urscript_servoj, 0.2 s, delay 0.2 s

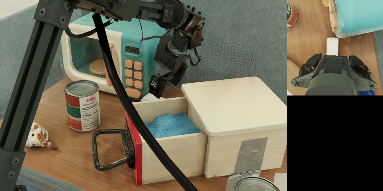R joints -5 34 -13 23 65 -97, 425 15 68, 7 31 -95, 99 -12 3, 51. Camera -130 -258 418, 74 43 -52, 50 -86 0
servoj([-0.0916, 0.5965, -0.2294, 0.3965, 1.1360, -1.6915])
rq_move(0)

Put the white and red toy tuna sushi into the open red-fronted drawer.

servoj([-0.0960, 0.6061, -0.2268, 0.4037, 1.1353, -1.6853])
